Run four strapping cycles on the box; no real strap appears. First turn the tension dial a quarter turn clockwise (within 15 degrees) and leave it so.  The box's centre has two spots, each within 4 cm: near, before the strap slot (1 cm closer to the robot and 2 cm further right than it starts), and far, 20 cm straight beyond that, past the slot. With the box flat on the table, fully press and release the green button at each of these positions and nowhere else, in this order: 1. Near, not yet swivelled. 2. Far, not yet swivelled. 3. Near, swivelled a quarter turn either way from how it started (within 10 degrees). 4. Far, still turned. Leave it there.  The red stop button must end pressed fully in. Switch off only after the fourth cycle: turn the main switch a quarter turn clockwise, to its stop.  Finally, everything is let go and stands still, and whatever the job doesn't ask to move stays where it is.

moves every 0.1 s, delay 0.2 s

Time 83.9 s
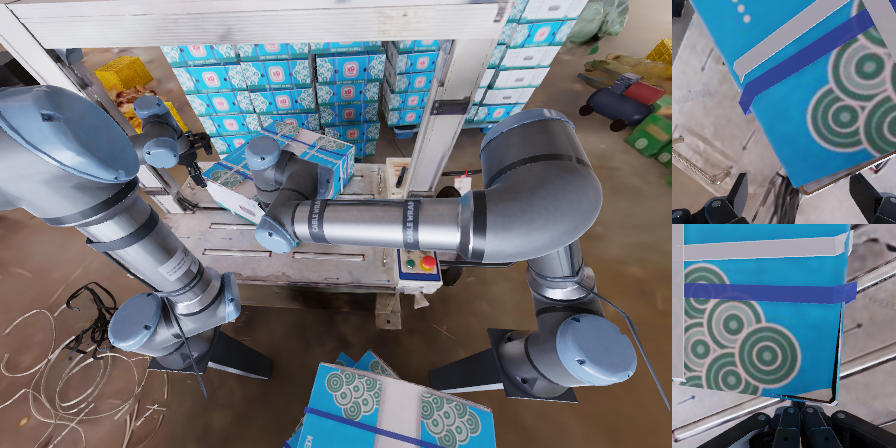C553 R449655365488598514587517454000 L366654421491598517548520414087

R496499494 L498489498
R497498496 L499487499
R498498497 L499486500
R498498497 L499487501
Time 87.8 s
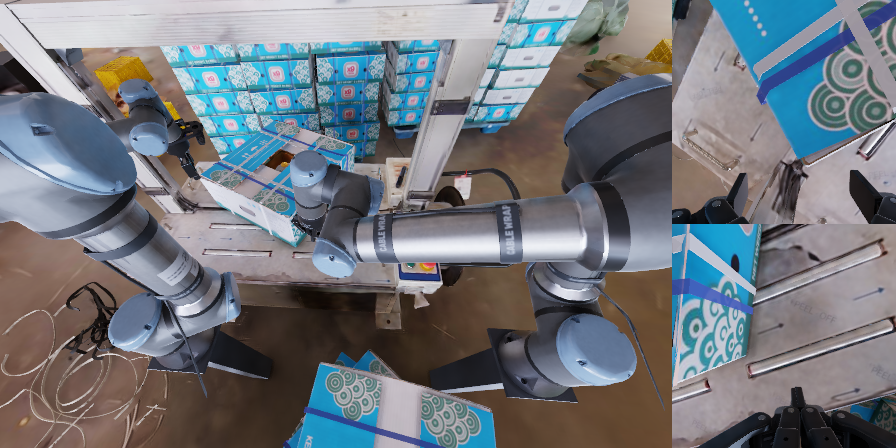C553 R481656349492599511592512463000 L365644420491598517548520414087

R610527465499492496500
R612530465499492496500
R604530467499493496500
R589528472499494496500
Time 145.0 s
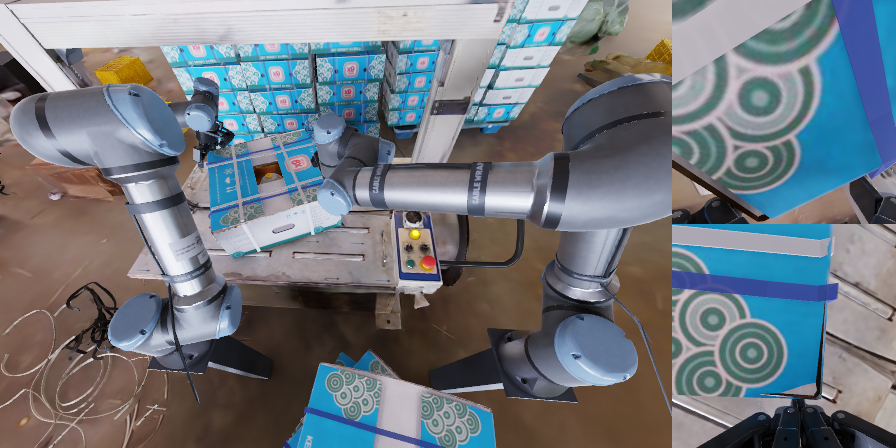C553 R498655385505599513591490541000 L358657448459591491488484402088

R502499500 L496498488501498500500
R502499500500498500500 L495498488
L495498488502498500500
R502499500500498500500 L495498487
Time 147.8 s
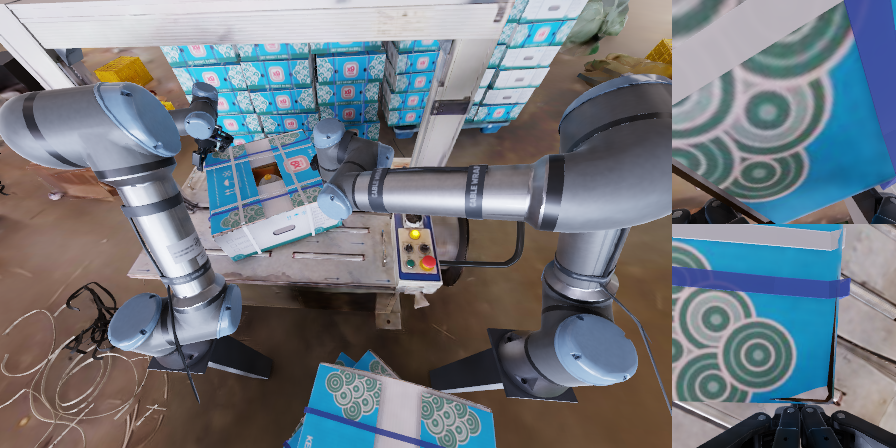C553 R497658384504599513590491543000 L358658446457590495489489401088

R502499502500499500500 L497500493
R502499503 L497500493
R502498503 L497500493
R503498503 L497500492499499500500
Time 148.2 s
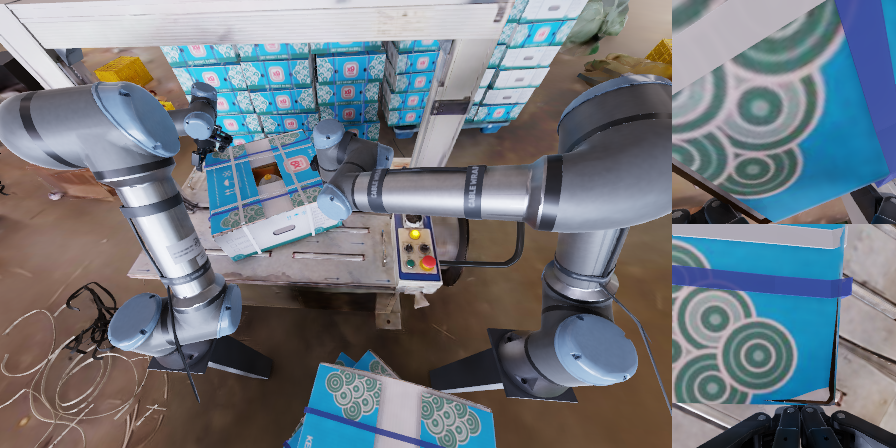C553 R497658384505599513590491543000 L357657445457590495489490401088

R503498504501499500500 L497500492
R503498504 L497499491499498500500
R503497504 L497499491
R503497504501498500500 L497499491
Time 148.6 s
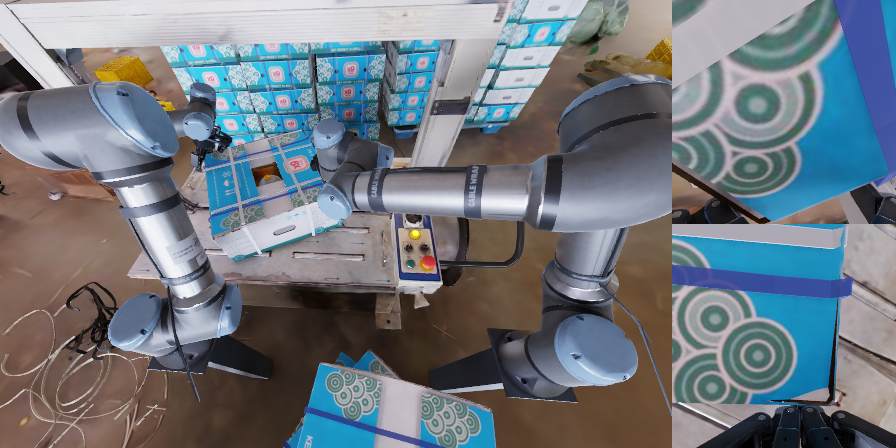C553 R497658384504599512589491544000 L357657444457590495490490401088

R503497504 L497499491
R503497504 L498499490499498500500
R503497504 L498499490
R504497504501498500500 L498499490
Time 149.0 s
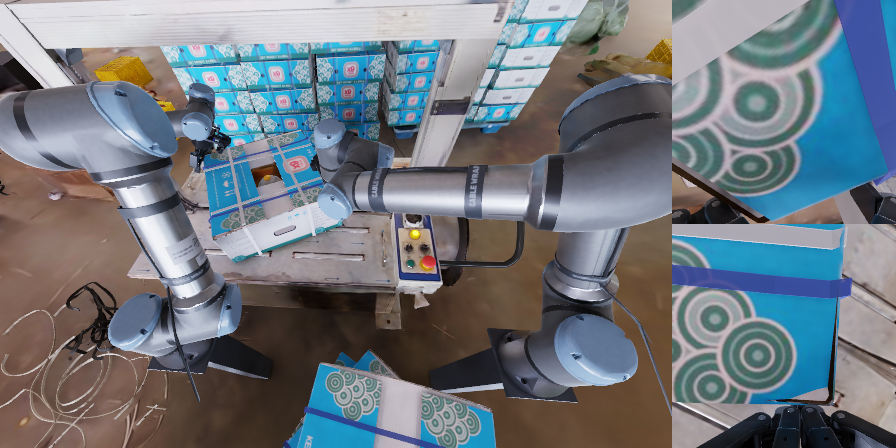C553 R497658384505599513589490545000 L356657442457590494491489401088

R504497504 L497499489
R504497504 L497499489500498500500
R503498504500498501500 L497498489
R503498504 L497498489
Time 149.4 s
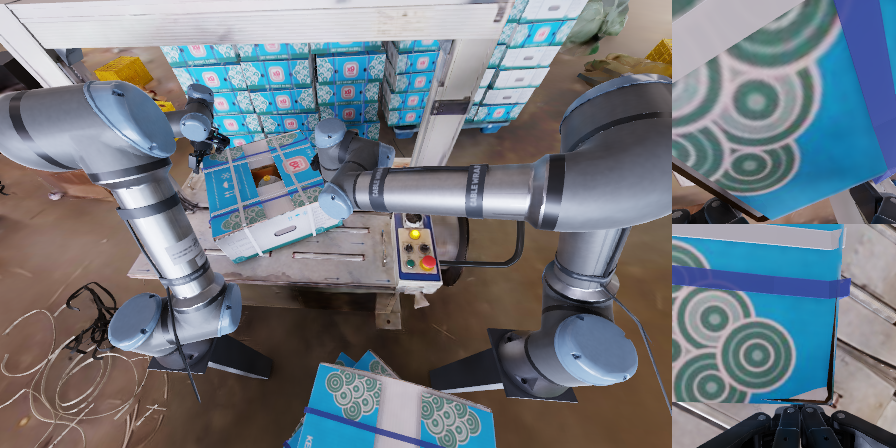C553 R498658385504599513588490546000 L356657440457590493493489401088

R503498503 L497498489499498500500
R503498503500498500500 L497498488
R500500500500500500500 L500500500500500500500
hold
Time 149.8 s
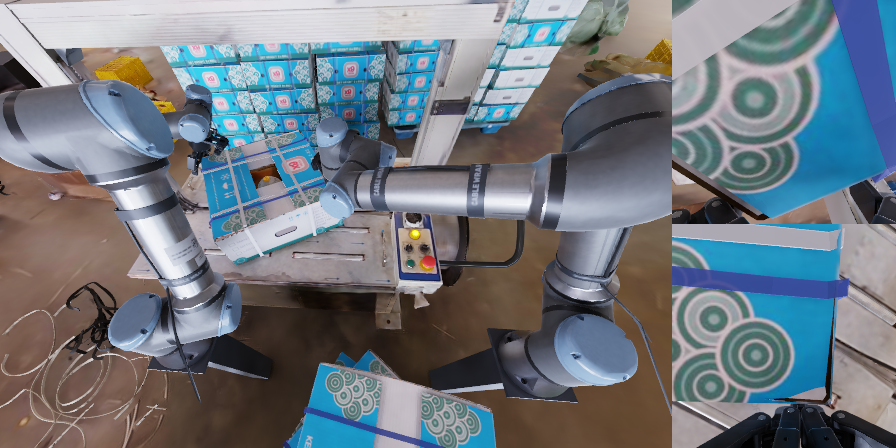C553 R498657385504599513588491547000 L355657439457590493494489401088

hold
L502501506
L501501505
L501501505
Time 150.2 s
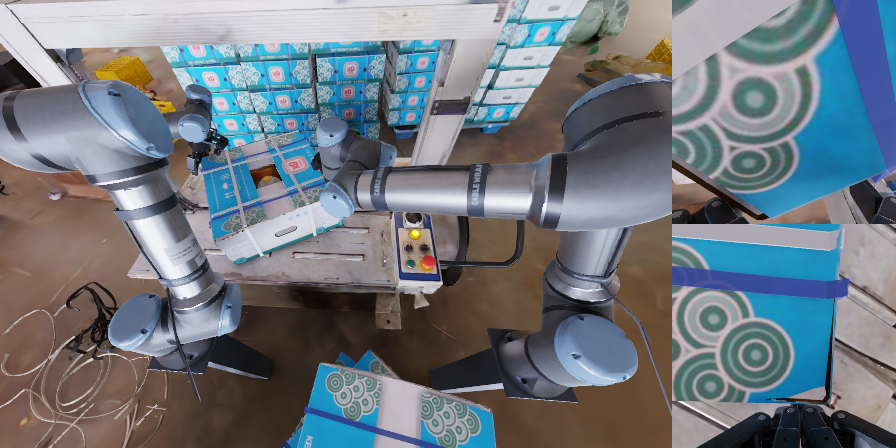C553 R498657385504599513588491547000 L355657439457590493494489401087

L501500503
hold
hold
hold
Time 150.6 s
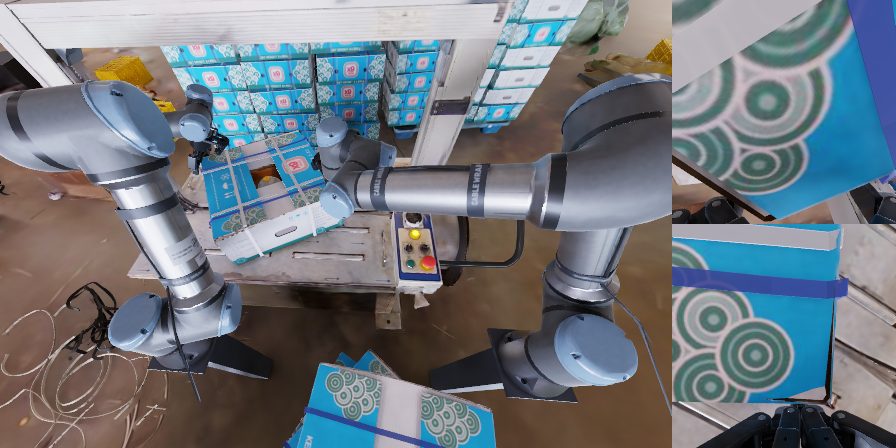C553 R498657385504599513588491547000 L355657440457590493494489401087

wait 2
L500501499
R501500499 L502502498499500500500
R501500500 L501502497
R501499500500499500500 L501502496
R501499501 L500502495
R502498501 L499501495
R502498502 L498500495501500501500
R502498502 L498500495
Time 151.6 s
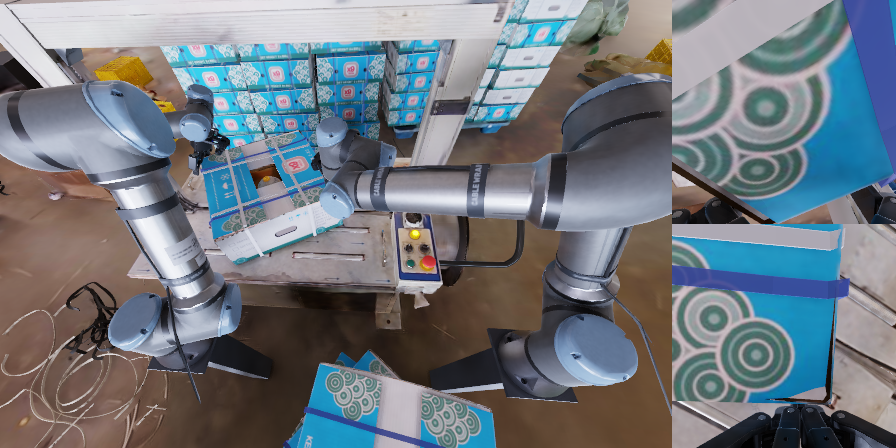C553 R498657385504599513587490548000 L356658439457590492494489401087

R502498503500499500500 L497500495
R502497503 L497500494501500501500
R502497503 L497500494
R502497504 L497500493501499500500
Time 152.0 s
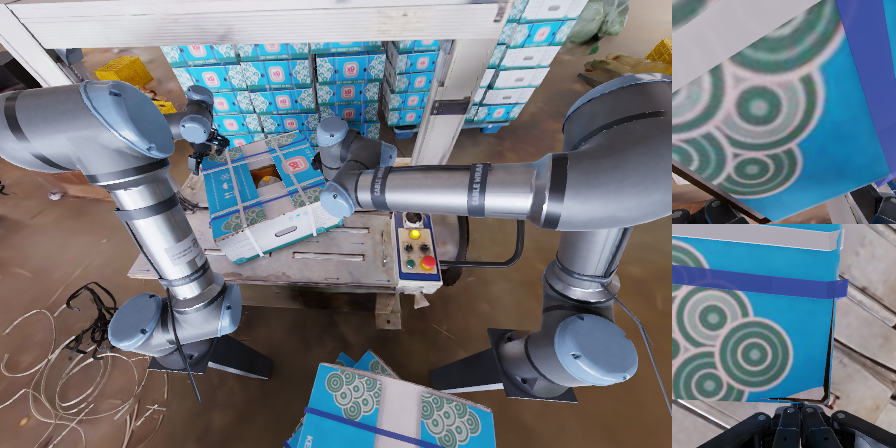C553 R498657385504599512587491548000 L355657439457590494494490401088

R502497504501499501500 L497500492
R502497504 L497500492501499500500
R502497504 L497500492
R502497504501499501500 L497500492
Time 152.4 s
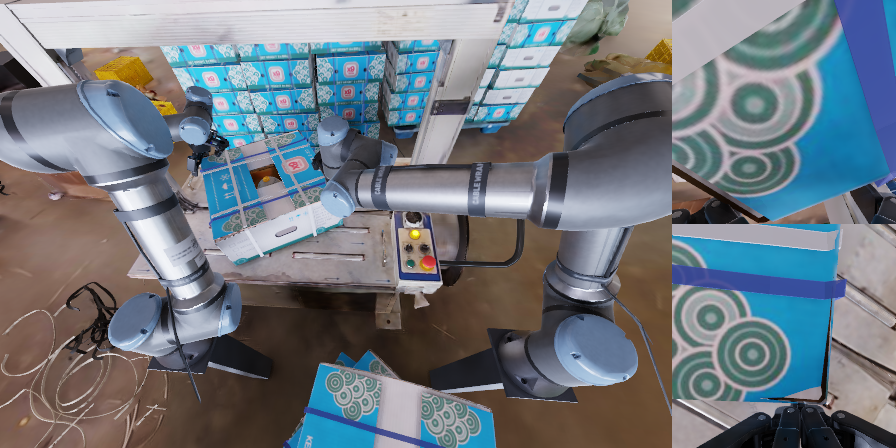C553 R499657386504599512587491549000 L355657438456590494494491401088

R502497504 L497499492501499501500
R502497504500498500500 L497499491
R502497504 L498499491
R500500500500500500500 L500500500
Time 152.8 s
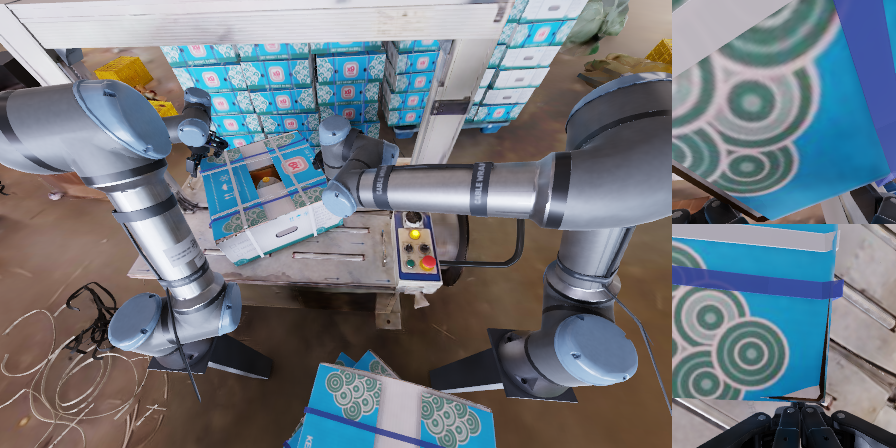C553 R499657386503599513586491550000 L354657436456590495495492400088

hold
L500500501
hold
hold
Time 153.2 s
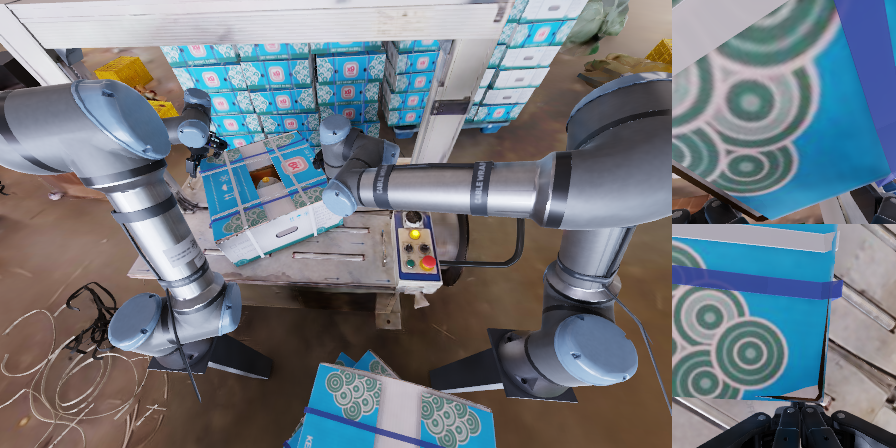C553 R500657386503599512586491551000 L354657436456589495495492400088

hold
hold
hold
hold
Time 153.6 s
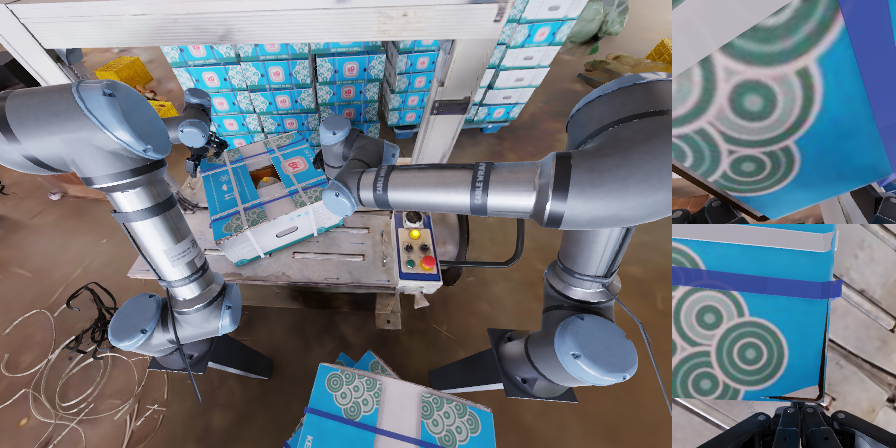C553 R499657386503599513586491550000 L354657436456589495495492400087

R501500499 L499500501500501500500
R501500497 L498500502500502499500
R498503497 L501502503
R495505497 L504503503
R495505498 L504503501
R496504499 L503502500
R498503501 L502500498
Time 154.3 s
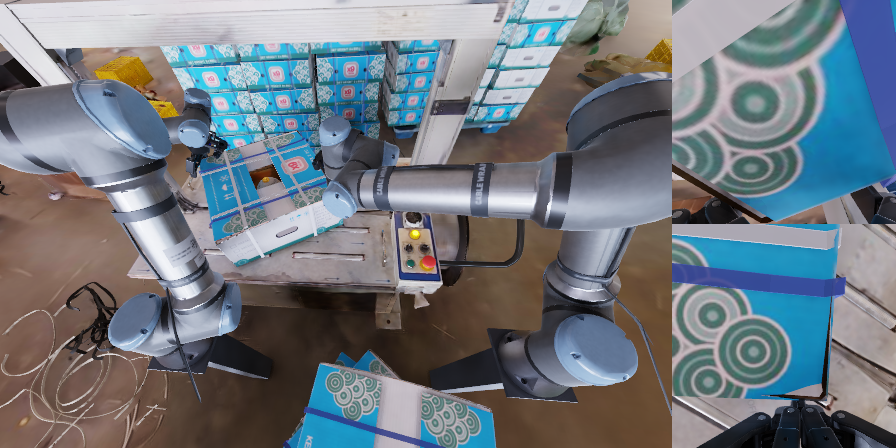C553 R499657385503599513586491550000 L354658437456590495494492401087

R499500502 L501500497
R500499502 L500500495499499500500
R501499503 L500499494
R502499503 L499499493498498499500
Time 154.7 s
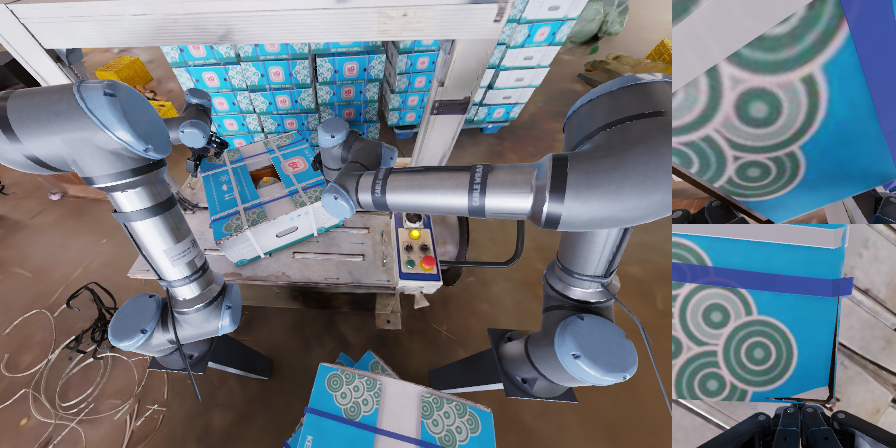C553 R498658385503599513586491550000 L354658437456590496494492400088

R502499503500499500500 L499499492498498499500
R502499504 L499499491498498499500
R502498504 L499499491498497499500
R502498504500498500500 L499499490498497499500
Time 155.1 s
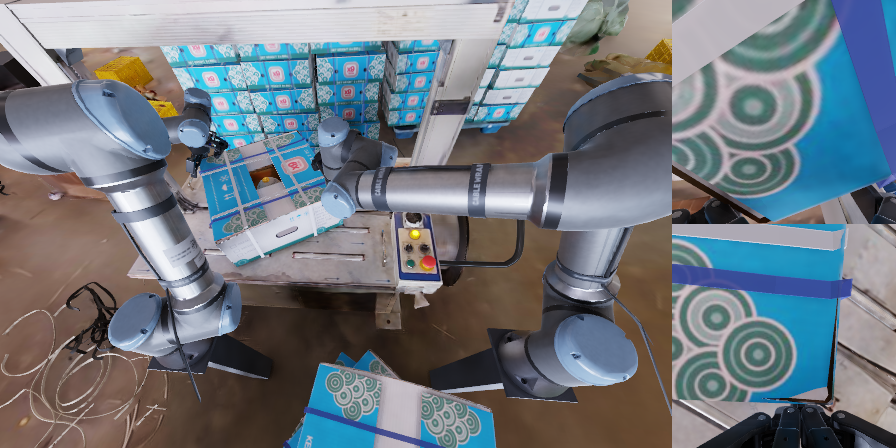C553 R498658385503599513586491551000 L354658436456590495495492400088

R503498504 L499499490498497499500
R503498505 L499499490498498499500
R503498505 L499499491498498499500
R503498505501499500500 L499499490
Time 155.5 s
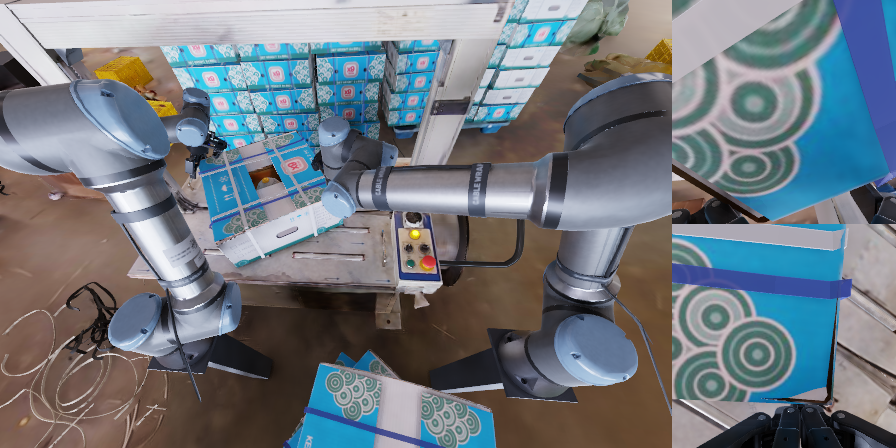C553 R499658386503599512585491552000 L354657434457590492497490401088

R502498505 L499499490498498499500
R502498504501498500500 L499499489498498499500
R500500500500500500500 L500500500500500500500
hold
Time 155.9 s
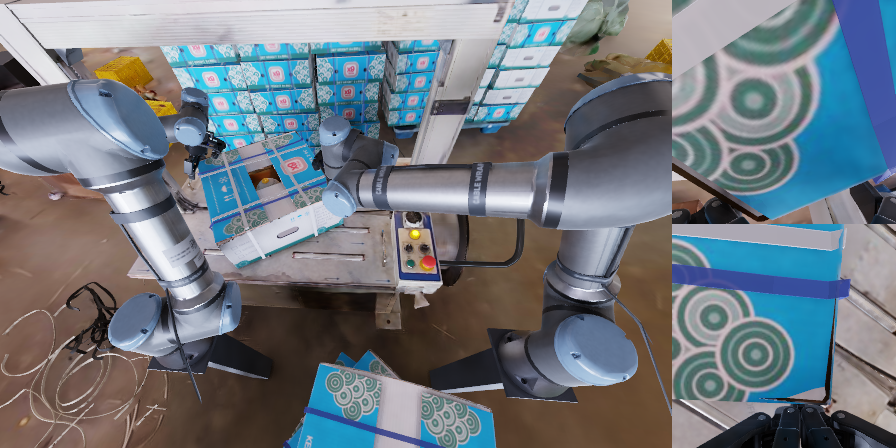C553 R499657386503599512585491553000 L353657433458590491498490401088

L501501506
L501500506
L501500505
L501500503
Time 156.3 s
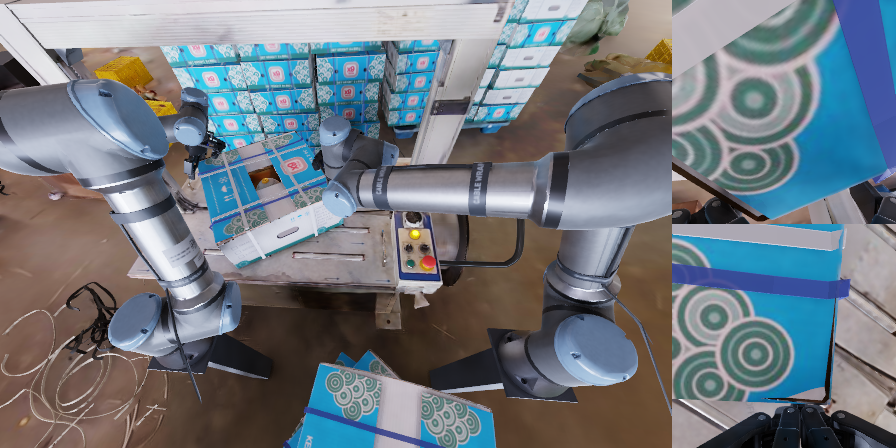C553 R499657386503599513585491553000 L354657433458590491498489401087

hold
hold
hold
L501501499
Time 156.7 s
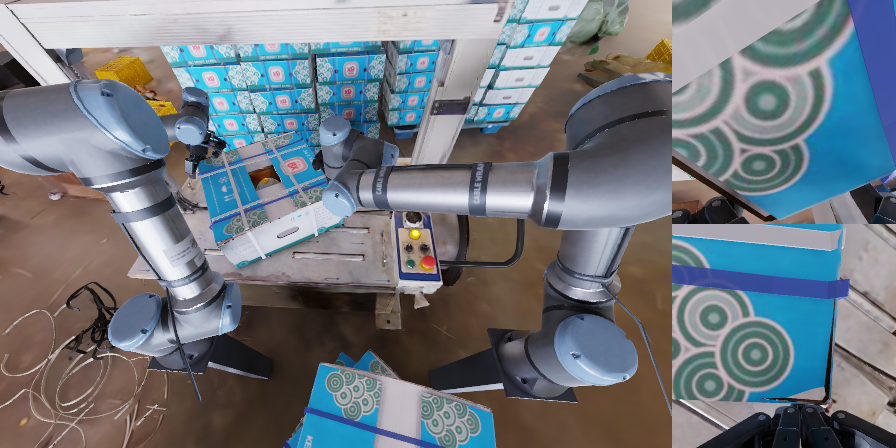C553 R499657386503599512585491552000 L354657434458590491498490401087

R501500499501501500500 L503503498499500500500
R501500500 L502502497
R501499501 L501502496
R501499501 L500501496499499500500
R501498502 L499501495
R501498502500499500500 L499500495
R501498503 L499500494
